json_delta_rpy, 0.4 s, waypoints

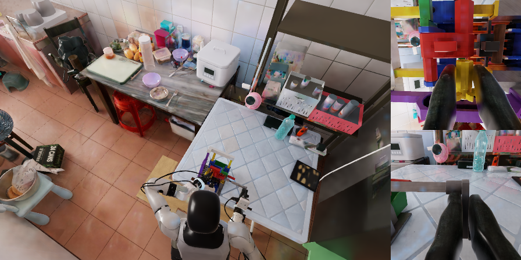R 241 -222 111, 94 -35 2, -35 -94 -1, 7. L 294 -27 146, 64 -59 -50, -47 22 -86, 17. Camera -139 36 1199, 57 3 -82, 8 -100 2

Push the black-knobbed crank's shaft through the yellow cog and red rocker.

{"right": {"position": {"x": 4.1, "y": 14.2, "z": 0.5}, "rotation": {"roll": -0.5, "pitch": 0.5, "yaw": 0.0}, "grip": 0.00}, "left": {"position": {"x": 1.4, "y": -0.8, "z": -1.5}, "rotation": {"roll": 2.2, "pitch": -2.7, "yaw": 7.7}, "grip": 0.00}}
